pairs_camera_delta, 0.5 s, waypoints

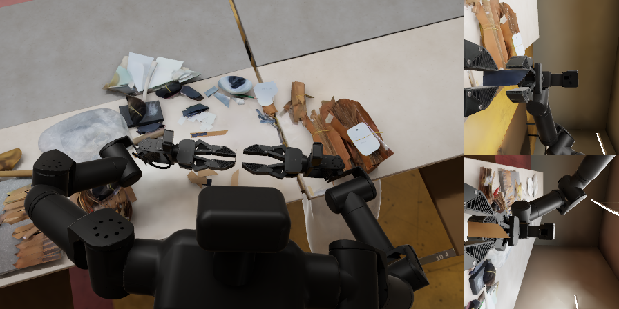R 41 6 1156, -100 -10 1, 10 -93 34, 35. L -2 14 1182, 99 11 -2, -11 93 -35, 22. Camera 1295, 2 -34 -94

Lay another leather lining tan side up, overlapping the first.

R: position x=-22 y=-1 z=+1 rotation rx=-1.3 ry=+0.8 rz=+0.3 grip=-1 | L: position x=+0 y=-3 z=-1 rotation rx=+0.3 ry=+0.2 rz=-0.1 grip=-10
